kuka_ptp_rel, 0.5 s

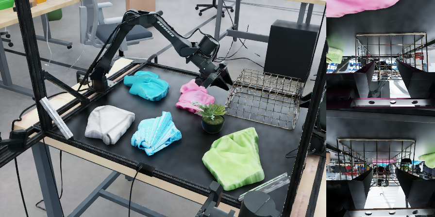R joints -113 99 44 -76 -55 42, 185 -384 86, -3 90 -42, -100 -4 -1, 52. L joints 23 121 79 7 17 -168, 174 -85 88, 3 -83 -56, 100 4 0, 51. Camera -1107 -469 747, 76 41 -51, 48 -88 0

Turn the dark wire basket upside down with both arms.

R: PTP_REL {A1 -5.56, A2 0.35, A3 5.02, A4 -6.03, A5 1.50, A6 -1.95}
R: GRIP(79.4)
L: PTP_REL {A1 1.80, A2 -9.50, A3 -3.47, A4 -6.68, A5 1.46, A6 1.09}
L: GRIP(79.4)
